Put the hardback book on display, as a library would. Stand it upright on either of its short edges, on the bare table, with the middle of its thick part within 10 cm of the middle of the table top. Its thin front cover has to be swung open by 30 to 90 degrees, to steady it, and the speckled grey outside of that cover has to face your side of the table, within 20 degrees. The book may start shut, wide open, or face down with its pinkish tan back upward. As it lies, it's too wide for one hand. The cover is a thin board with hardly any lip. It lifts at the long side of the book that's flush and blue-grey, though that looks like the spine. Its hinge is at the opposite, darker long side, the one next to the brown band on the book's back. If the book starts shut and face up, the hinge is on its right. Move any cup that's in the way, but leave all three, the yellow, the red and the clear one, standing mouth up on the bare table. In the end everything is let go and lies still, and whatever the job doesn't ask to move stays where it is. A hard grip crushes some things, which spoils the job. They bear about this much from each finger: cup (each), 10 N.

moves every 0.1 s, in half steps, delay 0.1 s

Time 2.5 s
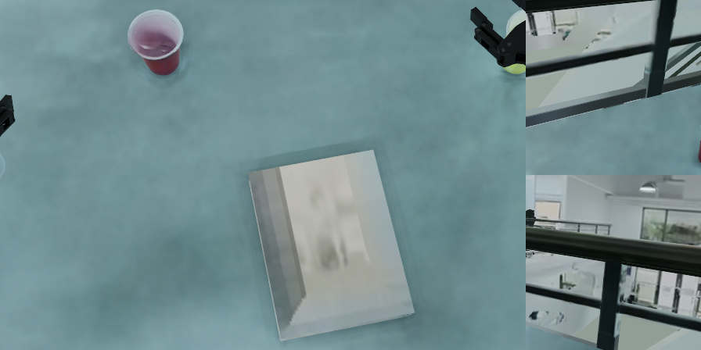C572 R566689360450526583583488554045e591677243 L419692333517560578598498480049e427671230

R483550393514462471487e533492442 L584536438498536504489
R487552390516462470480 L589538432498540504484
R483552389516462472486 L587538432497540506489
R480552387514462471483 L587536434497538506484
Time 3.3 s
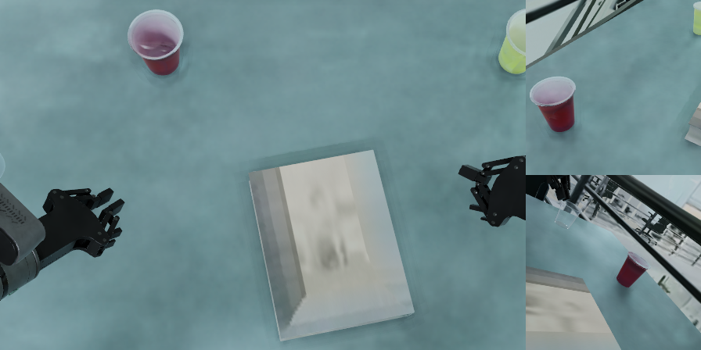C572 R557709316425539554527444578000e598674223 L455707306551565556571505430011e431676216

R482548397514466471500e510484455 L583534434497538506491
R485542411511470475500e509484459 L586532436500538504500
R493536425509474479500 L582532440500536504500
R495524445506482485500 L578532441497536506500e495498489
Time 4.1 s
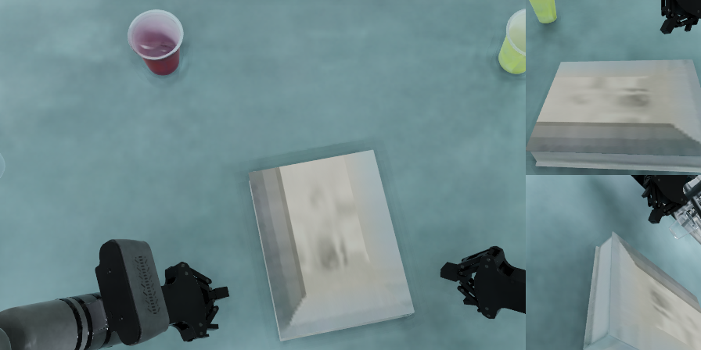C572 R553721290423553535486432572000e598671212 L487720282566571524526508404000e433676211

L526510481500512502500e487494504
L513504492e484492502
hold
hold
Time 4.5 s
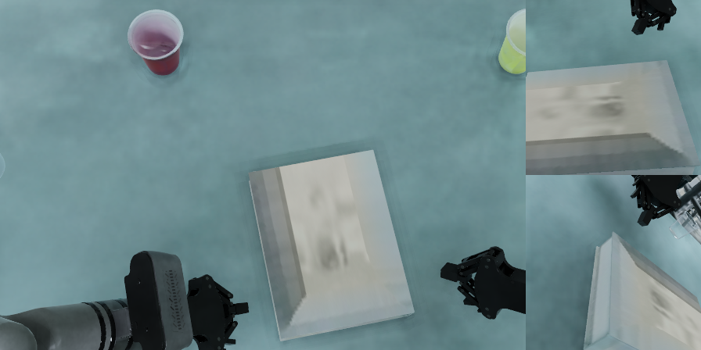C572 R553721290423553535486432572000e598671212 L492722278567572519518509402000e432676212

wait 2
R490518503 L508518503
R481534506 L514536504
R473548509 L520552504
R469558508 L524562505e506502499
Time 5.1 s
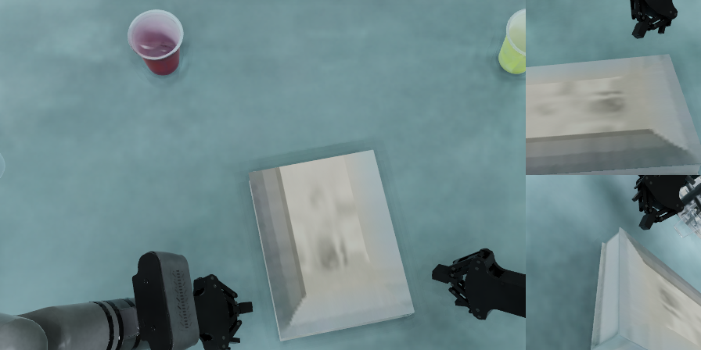C572 R550726290423553535485432571000e596672213 L493727279567572519518509402000e433676212

R477540505 L518544502e492498501
R478522501e500500500 L518526504
R472520499e501498494 L527520507
R479512493 L530508504
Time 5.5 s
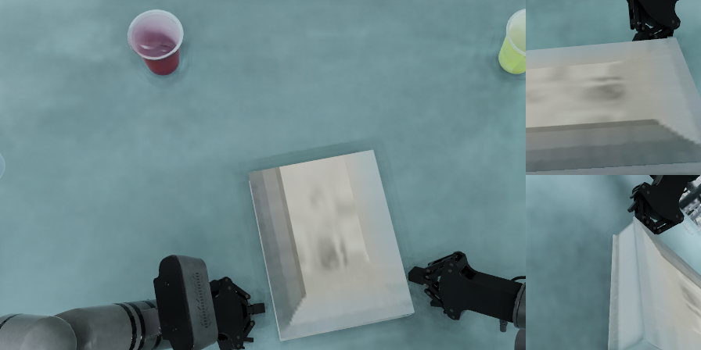C572 R545734290422553535485432571000e593674214 L498735280567572519519509402000e434677212

R483500494 L522496505e487494510
R485496488 L520490504e478492511
R480494483e506490483 L522484503
R480486483492498503500e521488491 L522472503497502496500
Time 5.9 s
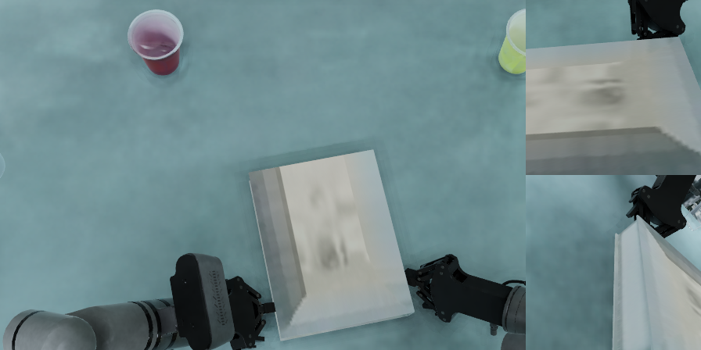C572 R543734290424554537486431571000e593673212 L500737280565573519519508402000e433676214

R482478486486496502500 L522462505491502493500
R481462494480494500500 L521448509483502490500e475482557
R480452498474494499500 L521440513477502487500e471476573
R478452499476492499500 L518440514479504489500
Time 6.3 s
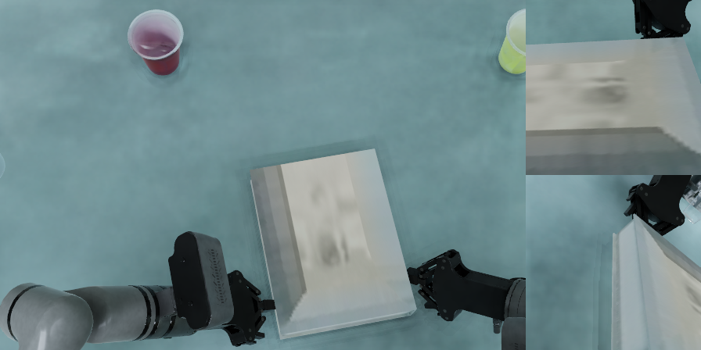C572 R543730290426560532487442580000e598671213 L500732281566574511520496402000e430674221

R480456500478492499500 L520444515481504490500
R480470496488492501500 L523460509489502491500
R481484492500492504500 L523474507499502492500
R481490488499494506500 L522480503501502492500
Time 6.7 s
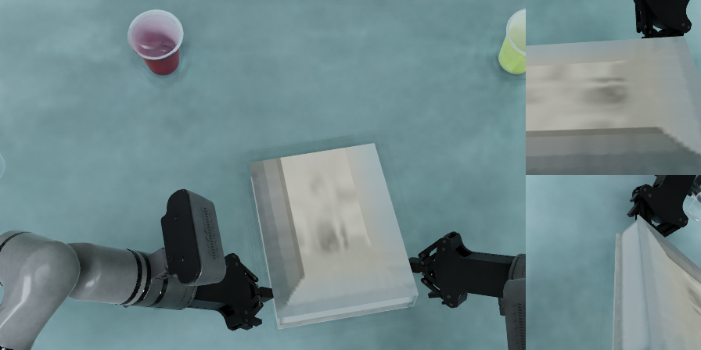C572 R543725292428565524484451586000e604670220 L499726283567574502520484403000e427671232

R481490488497496506500 L522480503503502492500
R481488488497496506500 L522482503503500492500
R481488488497496506500 L522482503503500492500
R481490490497496506500 L522482503501500492500
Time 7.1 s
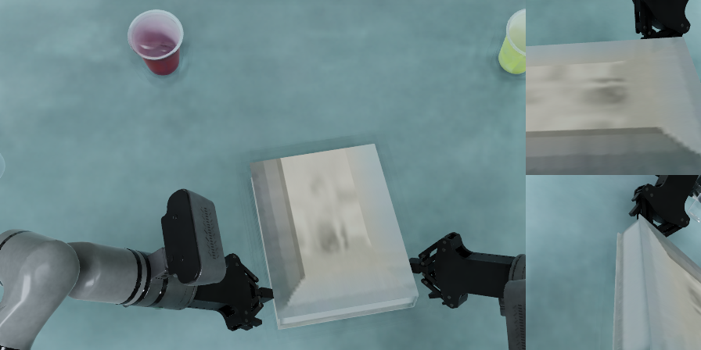C572 R543725292428565524484451586000e604670220 L499726282567574501519484403000e427671232

R481490490499496506500 L522482503503502492500
R481490490499496506500 L522482503503502492500
R481490490497496506500 L522482503501500492500
R481490490497496506500 L522482503501500492500
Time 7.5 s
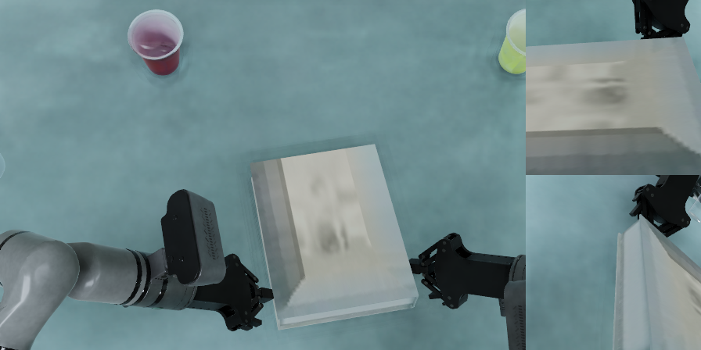C572 R543725292428565523484451586000e604670220 L499726282567574501519484403000e427671232

R481490490497496506500 L522482503503500492500
R481490490499496506500 L524482503503502492500
R481490490499496506500 L522482505503502492500
R481490490497496506500 L522482505501500492500
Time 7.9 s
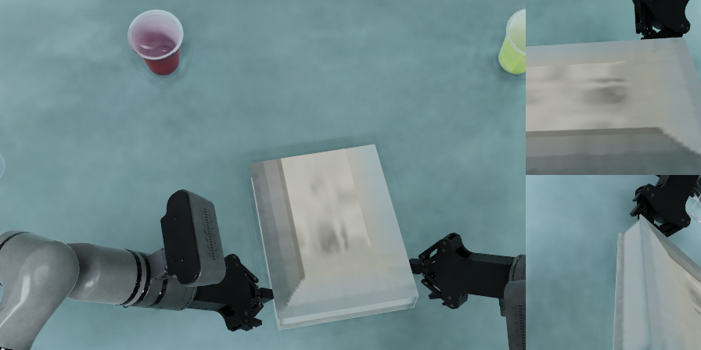C572 R543725292428565523484451586000e604670220 L499726282567574501519484403000e427671232

R481488492497496506500 L522482503501500492500
R481488492497496506500 L522482503503500492500
R481490492499496506500 L524482503503502492500
R484476496490494503500 L530468506493498491500
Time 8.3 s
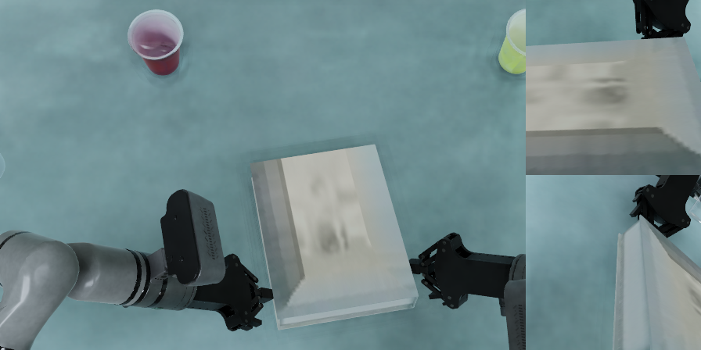C572 R543725292428565523483451586000e605669222 L499726282568574501519484403000e427670232

R490462503478492499500 L535454506483494490500
R501454508481482494500 L548444502479488487500
R509452509481476492500 L559446495479482487500
R514454514479472489500 L570446490481478488500
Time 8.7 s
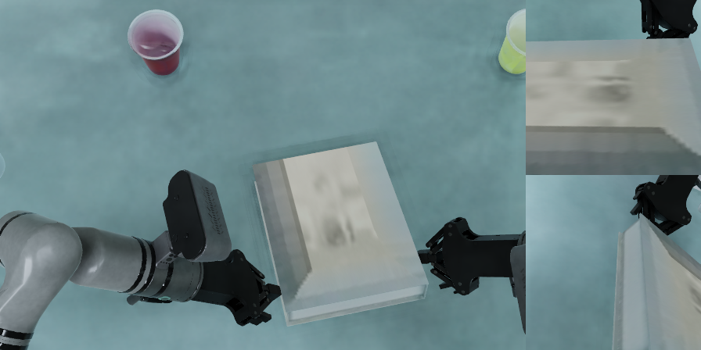C572 R545720294431571510477464591000e610666234 L503721282569572497528470409000e429670236

R514454518481468488500 L572448491483474488500
R512454520487466488500 L574450491486472486500
R510454519493464489500 L573452495488470486500e512512483
R504456521503464494500 L566452502492470487500e506508485
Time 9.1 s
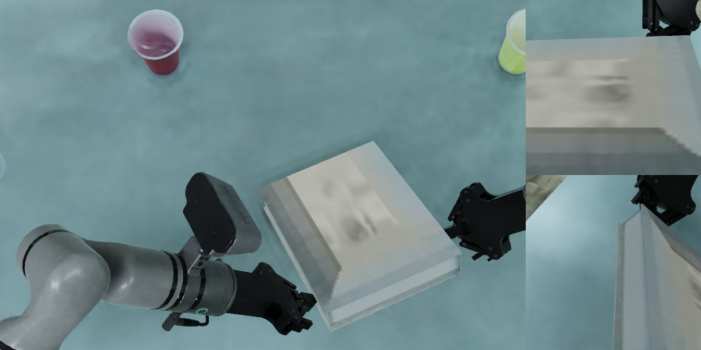C572 R553714300441580490456479587000e614657257 L513714278571570500544455422000e432672234

R495456522508466501500 L557452509497470490500
R486460516507472505500 L546454516499472490500
R482462516507474505500 L540454517499476488500
R466456518509480511500 L516450532496482485500e482488514
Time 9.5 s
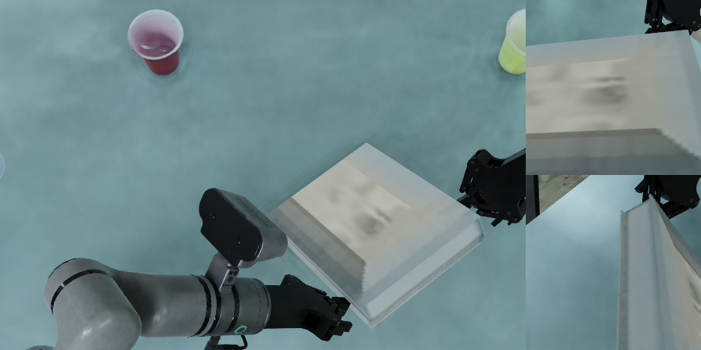C572 R555708307447583484438475575000e612649270 L521708277572568509557449436000e434674231

R451448524508484515500 L499442542494488483500e464474530
R444450529510490515500 L477444560496492483500
R440454531510496515500 L470448563496496481500
R438464531510496515500 L464456562494496483500
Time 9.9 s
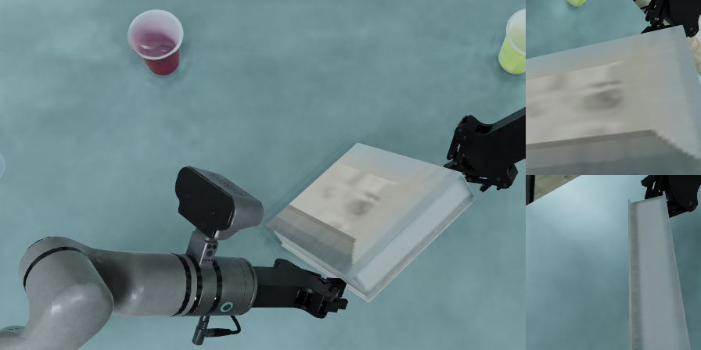C572 R549700315444582488435465568000e609646276 L518701283577563508556439444000e429670235

R435468534512496514500 L460464560494494485500
R438476533513498512500 L460472560494494485500
R440480531513498512500 L461478556494496487500
R442486527511498509500 L463486552493498489500
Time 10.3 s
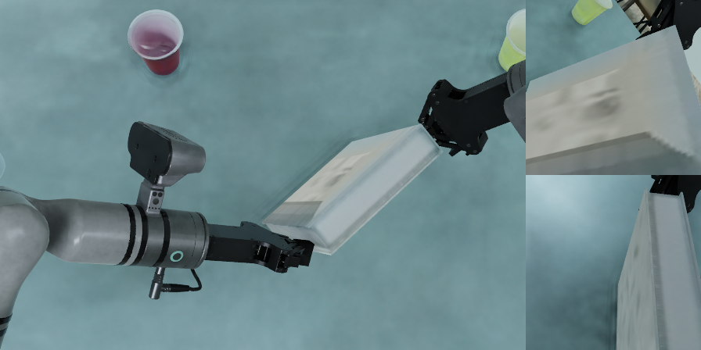C572 R540696325439579498438454564000e605645279 L510696292583556505550430449000e426666241

R447490524509498509500 L468490548493498489500
R461494507505498507500 L482492534497496494500
R466496500503498506500 L487494527499496496500
R466496502503498506500 L486496529499498494500
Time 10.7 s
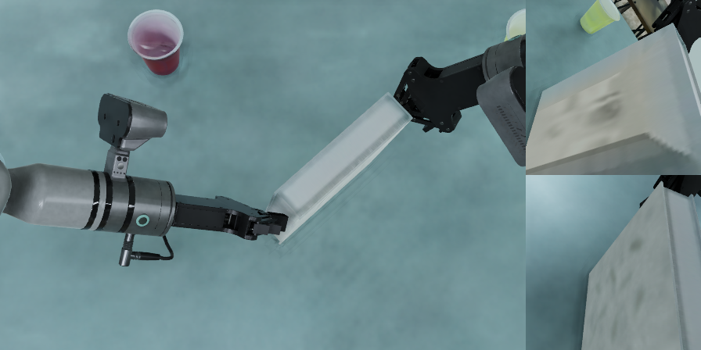C572 R534695332437577506441447561000e602647280 L503695299586551502546425453000e425662246

R470498496500496504500 L489496527499498494500
R475496489498496500500 L496496518
R483498492 L499498506
R489500495496494503500 L500500498
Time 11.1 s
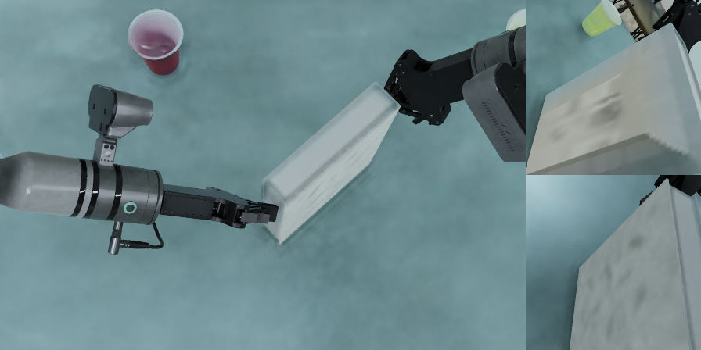C572 R532695334437578508442446561000e601647281 L501695301587549501544423455000e425660248

R494500497496496503500 L497500494
R500498500 L495500489
R503500504 L492502487
R509500507 L489502489
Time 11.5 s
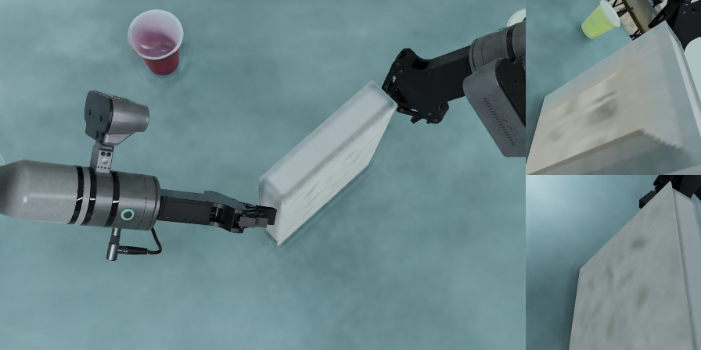C572 R531695335436577505441447560000e600646282 L501695300587549503544423454000e425661246

R511498509 L489502489
R507496509 L491500493
R501494506 L495500495
R498496502
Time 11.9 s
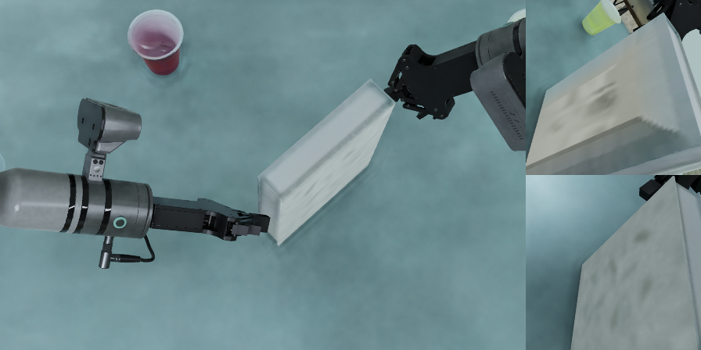C572 R533696336436577505441447561000e600645283 L499695298587549503544423455000e423662244

hold
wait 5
R502502502 L500482500
R501506504502502502500 L498466500
R501508506 L500440502502500502500
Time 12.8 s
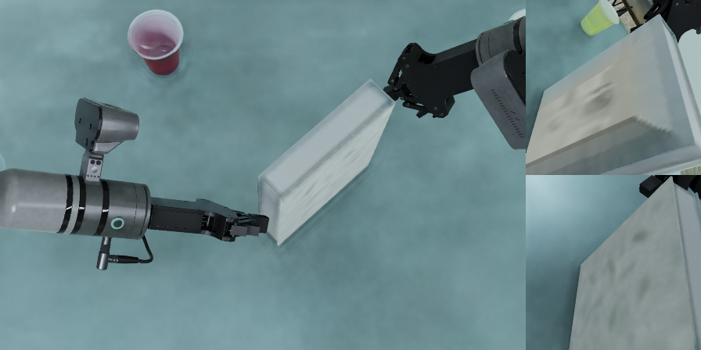C572 R533696336436577505441446561000e599645283 L499693298588548503544423455000e423661244

R501512504502504500500 L501422504503500504500
R501508504 L512432520516502514500
R502504500 L518454532525502523500
L530474548536504533500
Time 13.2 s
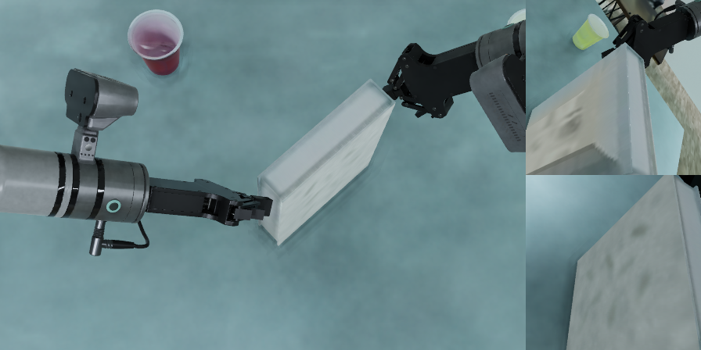C572 R533697337435576507443445561000e600646282 L500680300584554506549429450000e421656248

L535490557540504539500
L541492559540502537500
L543492562540502535500
L554498565529502526500
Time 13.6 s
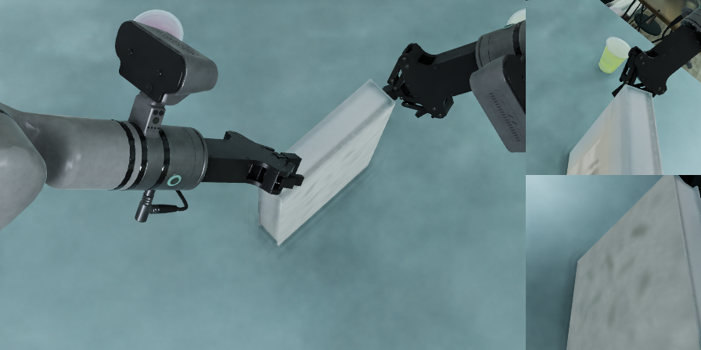C572 R533697337435576507443445561000e600646282 L507678311568570522563460434000e424648258

L566502567518502516500
L558514553507502507500
L550520538
L526526517
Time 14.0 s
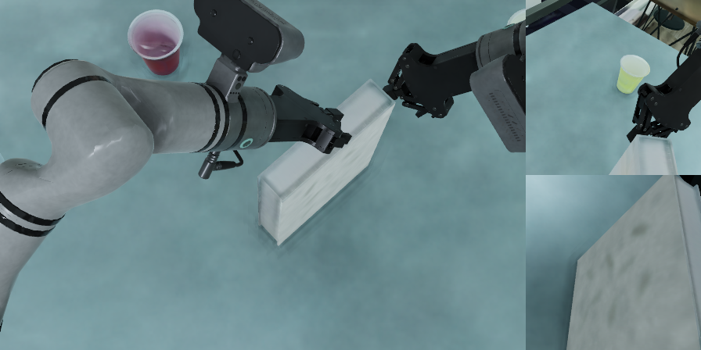C572 R533697337436576508443445561000e600646282 L518679324561574529566474430000e434643267

L512524501
R498502498 L500518498
R495502493 L497512496
R494500487 L497512496
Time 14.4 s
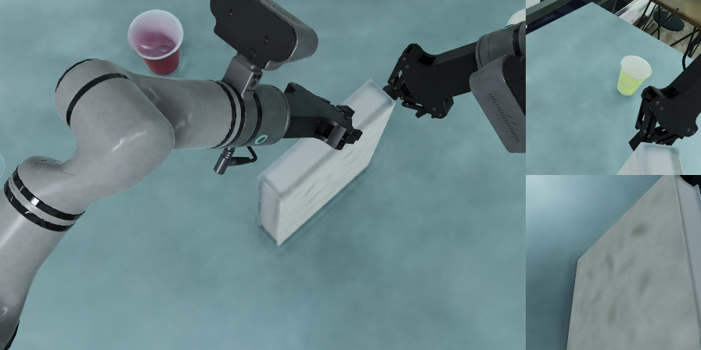C572 R533697337436576508443445561000e600647282 L520682325561573530566473429000e437644267

R494500483 L497512496
R502502480 L497512496
R511502479 L497512496
R515500478 L497512496
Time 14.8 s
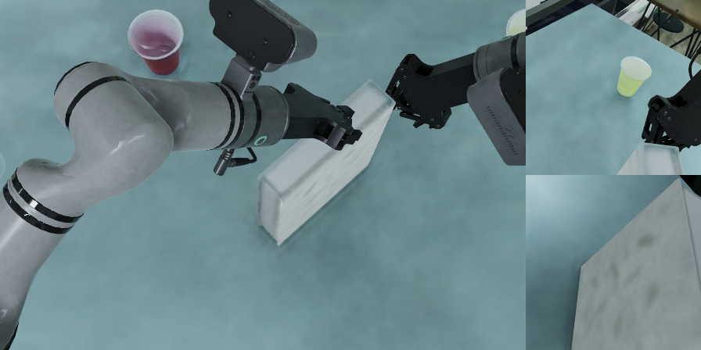C572 R533697334436576508443445561000e602648279 L520682325562573530566474429000e436645267

R517498476 L497512496
R520498468 L497512496
R521500458 L497512496
R525500447 L497512496
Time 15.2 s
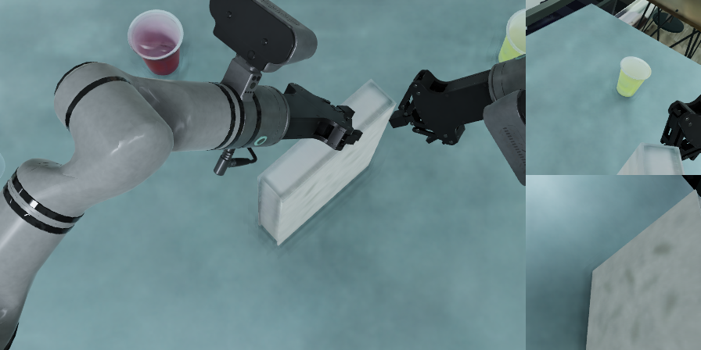C572 R536697328436576508443445561000e606650274 L520682325562573530566474429000e436645267

R531500441 L497512496
R531502431 L497510496
R527502427 L497510496
R518500434 L497510496
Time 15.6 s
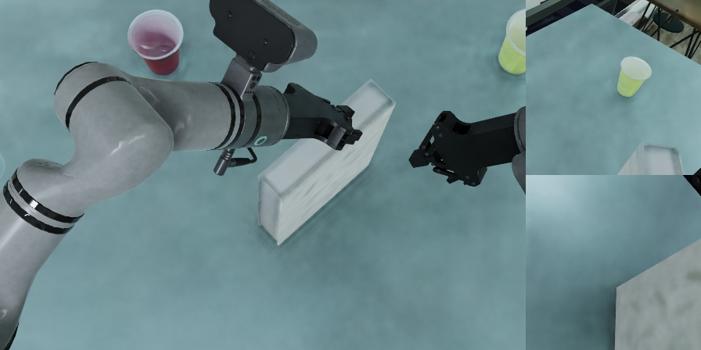C572 R541697315436576508443445561000e613653264 L520682325562573530566474429000e436645267

R513500441 L497510496
R507500461 L497510496
R505502474 L497510496
R511498489500500502514 L496506498498500504514
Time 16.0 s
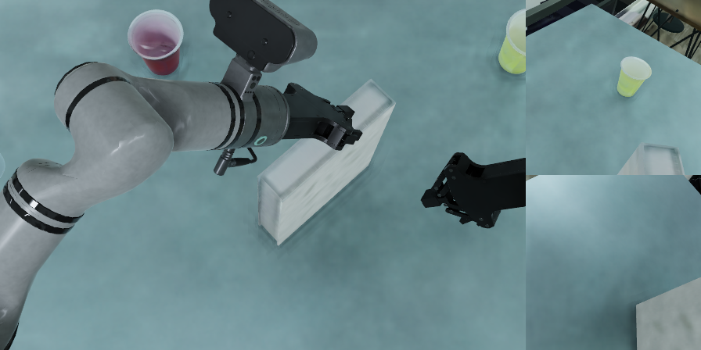C572 R543697305436576508442446561000e617655255 L520682325562573530566474429000e436645267

R518498498500500502511 L498500498498500504508
R540492505498500500540 L491482493500500502540
R556484507498500500540 L481468490500500502540
R565478512500500500540 L472454482500500502540
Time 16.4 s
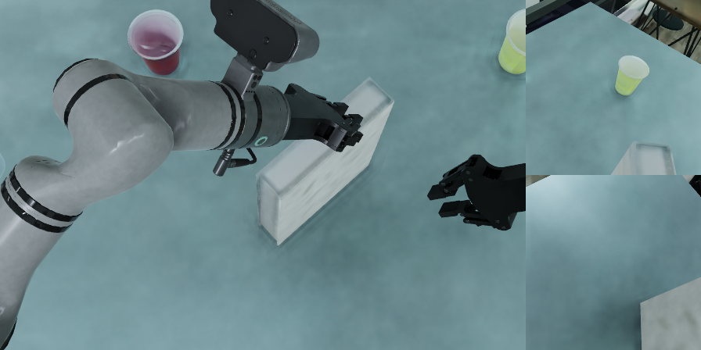C572 R549696305435576507443445561031e619654254 L519680324561574529566474429027e436643267

R567474512500500500524 L472444478502500500527
R553478511500502498511 L476456481502500500515e484490498
R535484506 L479470487500498500506e490496497
R516490502 L491486493
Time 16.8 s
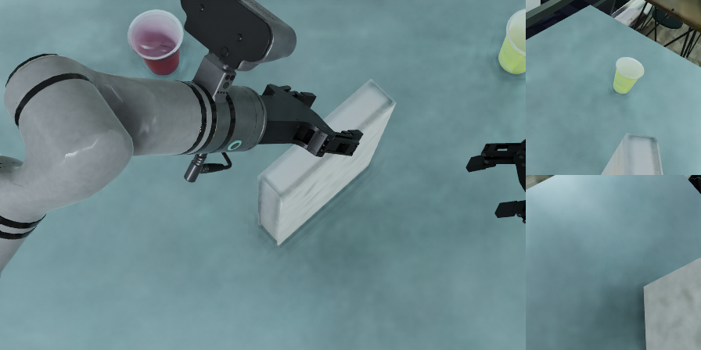C572 R560692307435576508443445561063e622649253 L514671319560574529566474429063e432640267

R506496501 L498492500
L502496502
L502496502
L502496502
L502496502
L502496500
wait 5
R493502511498500500486 L502502502500500498485
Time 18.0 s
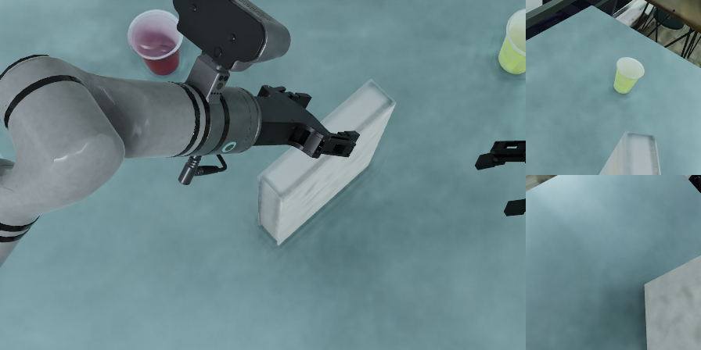C572 R562691308436576508443445561063e623648254 L514670319560574529566474430064e432640267

R485504522498500500486 L503504504500500498485
R470508545500500500475 L507512507500500500475
R458512561500502500483 L511516511500500502483
R451512571500502500475 L513520512500502502475
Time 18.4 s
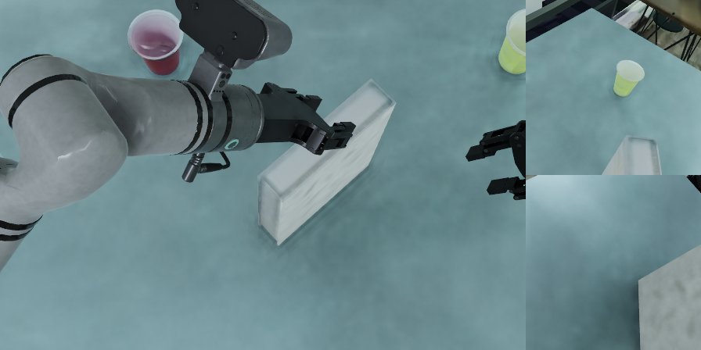C572 R558692314436576507443446562040e620647260 L515671320561574530566474430040e432640267

R449514572500502500483 L515518512500502500482
R449512574500502500478 L515520512500500500478
R449512574500502500486 L517520512500500500486
R448512566500500500486 L515522512500500500488
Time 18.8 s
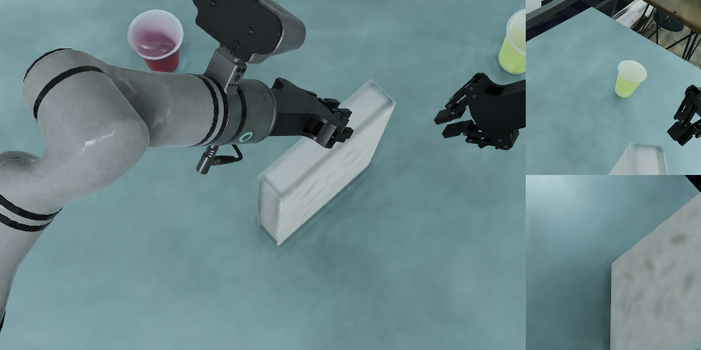C572 R549695329436576508444447563010e611646273 L517674323561574530566474429009e435641268

R445512558500500500494 L515524512
R446508532 L511530507
R447504508 L509534505
R457504491 L502532500
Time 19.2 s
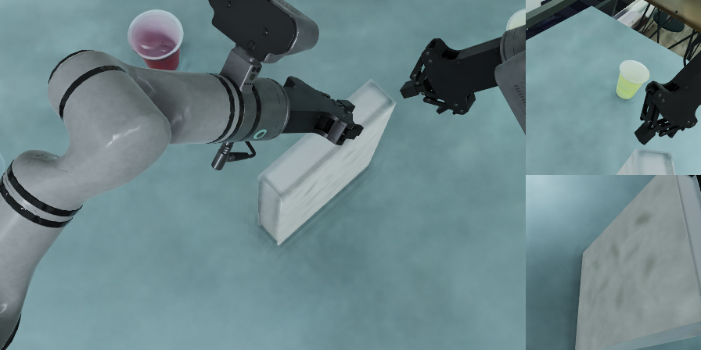C572 R538697338436576508444447564000e602645281 L520679325561573530566474429000e437643268

R463502485 L499528496
R476504485 L497518496
R484504486 L497512496
R489504491 L497512496
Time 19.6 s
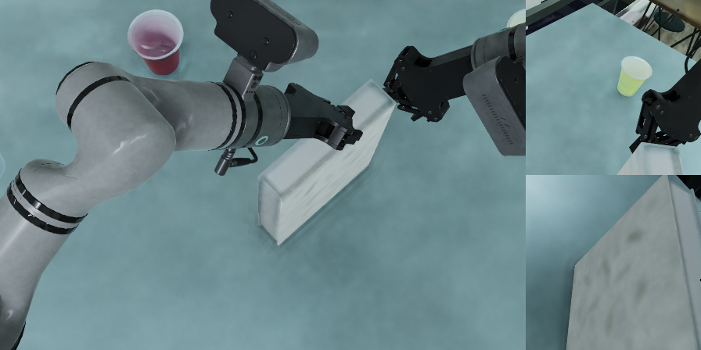C572 R531697336436576508444446563000e601647281 L521682325561573530566474429000e437646267

R493504493 L497512496
R497504496 L497512496
R497504496 L497512496
R497504496 L497512496
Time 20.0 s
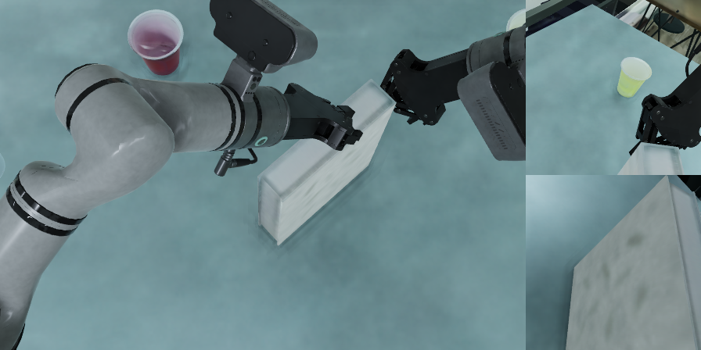C572 R531697335436576509444446563000e601648281 L521682325562573530566474429000e437646266

R497504496 L497512496
R497502496 L497512496
R497502496 L497512496
R498502498 L497512496
R498500498 L497512496
R498500498 L497512496
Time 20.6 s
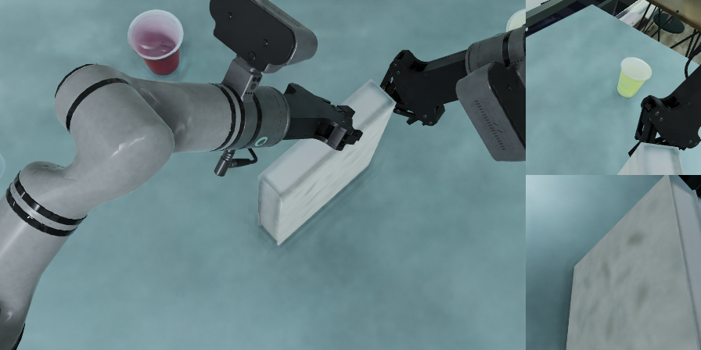C572 R531697335436577509444446564000e601648281 L521682325562573530566474429000e437646266

L497512496
L497512496
L497512496
L497512496
L497512496
R499500496 L497512496
R497500494 L497512496
R499500488 L497512496
R502500480 L497512496
R509500475 L495512495
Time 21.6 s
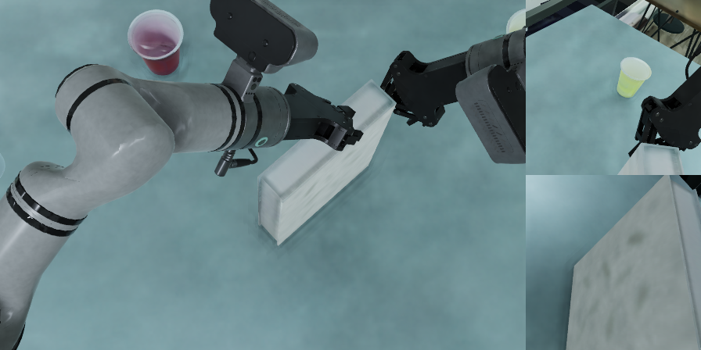C572 R531697335436577510445446563000e602648280 L521682325562572530566474429000e437646266

R514500469 L494512497
R516500468 L492512499
R516500468 L492512499
R519498462 L492510499
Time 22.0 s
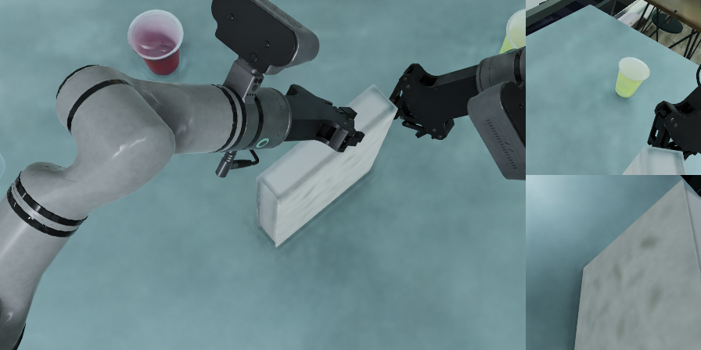C572 R533697331436577510445446563000e605650276 L521682325562572530565474429000e437646266

R519498456 L492510499
R523500442 L492510499
R525500430 L492510499
R522500420 L492510499
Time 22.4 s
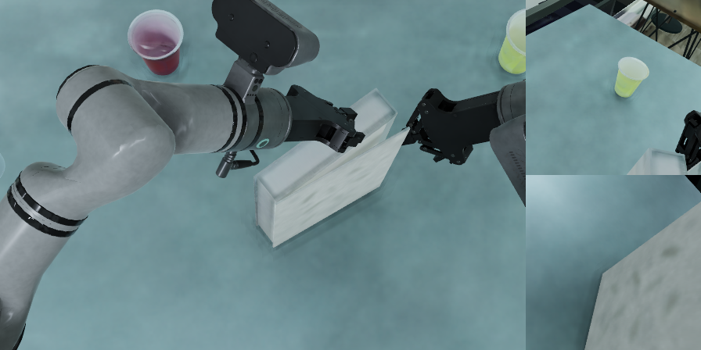C572 R538697322437577510444446563000e610652269 L521682325562572530565473429000e437646266

R518498420 L494510499
R512496431 L494510499
R518502448 L494510497
R512500467 L494510497
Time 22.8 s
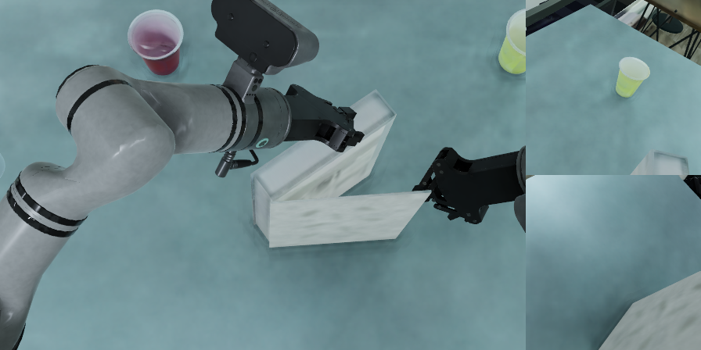C572 R540697305436576507444447563000e616655258 L521682325562572530565474429000e437646266

R510500485 L494510499
R506498501 L494510499
R507500507 L494510497
R507500509 L494510497
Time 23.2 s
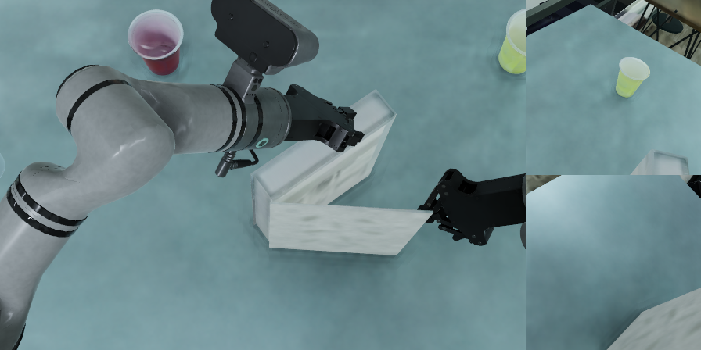C572 R541697301436576507444447563000e617656253 L521682325562572530565474429000e437646266

R505498509 L494510497
R505498509 L494510497
R505498509 L494510497
R505500507 L494510497
R503500504 L494510497
R502500502 L494510497
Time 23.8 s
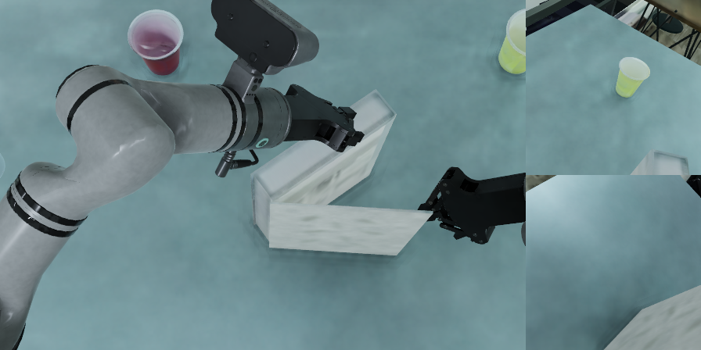C572 R541697301436576508444447564000e617655253 L521682325562572530565474429000e437646266

L494510497
L494510497
L494510497
L494510497
R510500501500500498514 L494506499498500504514
R518498500500500498510 L496500501498500504508
R538492501500500500540 L489482495498500504540
R556486503498500500540 L480468485498500502540
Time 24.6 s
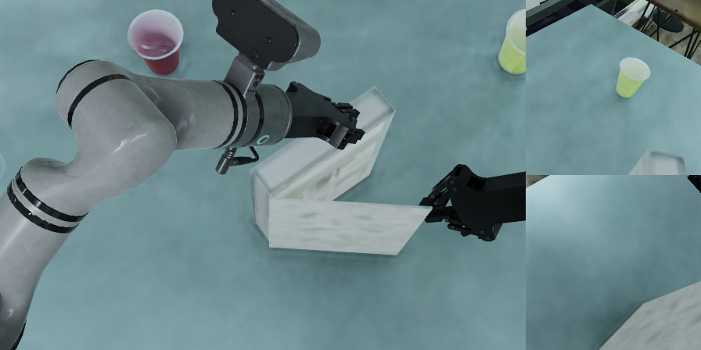C572 R544696302437577509444446563016e619654253 L521681325561573530566474429011e437645267

R568482506498502500540 L472454480500500500540
R567476508498500500524 L472444480502500500528
R552480506498500500511 L476456483502500500515
R536484504 L482466486502500498506
